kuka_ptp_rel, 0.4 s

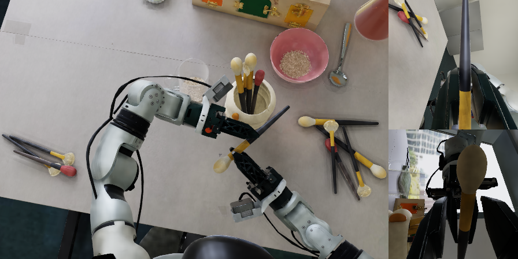R joints -32 -52 58 -19 -57 4 -29, 253 14 159, 47 85 23, -26 -12 96, 34. L joints -66 37 -29 38 -96 79 -35, 297 -6 171, -4 -99 -11, -25 -10 96, 12. Camera 91 54 908, 24 6 -97, 25 -97 0

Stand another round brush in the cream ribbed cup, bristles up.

R: PTP_REL {A1 0.26, A2 -0.22, A3 0.16, A4 -0.36, A5 0.05, A6 0.16, A7 -0.38}
R: GRIP(0.0)
L: PTP_REL {A1 0.00, A2 0.16, A3 -0.10, A4 0.00, A5 0.00, A6 -0.10, A7 0.20}
L: GRIP(0.0)
